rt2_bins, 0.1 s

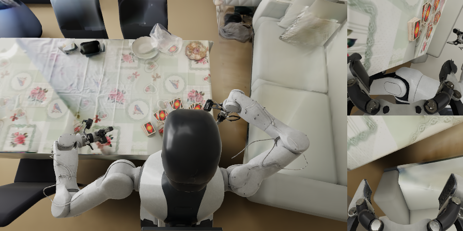R 391 -259 131, 4 10 -99, 93 -38 0, 120. L 270 424 115, 39 -72 -58, 28 -50 82, 120. Camera -16 34 1228, 35 0 -94, 1 -100 0

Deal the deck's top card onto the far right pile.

1 128 128 128 128 128 128 1 128 128 128 128 128 128 0
